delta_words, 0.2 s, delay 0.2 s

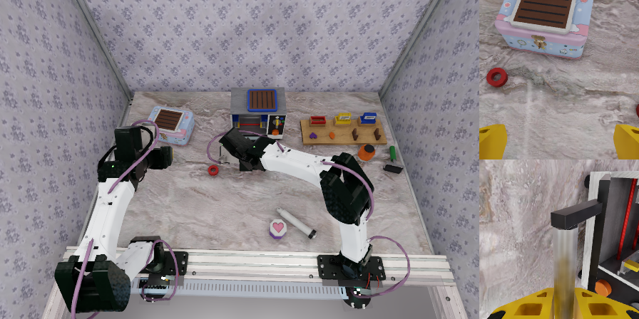R 16 795 520, 2 77 63, 1 -63 77, 11. L -286 713 474, 2 70 71, 100 1 -4, 69. Camera 906, -2 85 53, 100 2 0

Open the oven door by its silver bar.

R left 4 down 47 near 12 tipaway 1 tipleft 2 close 11 L right 0 open 1
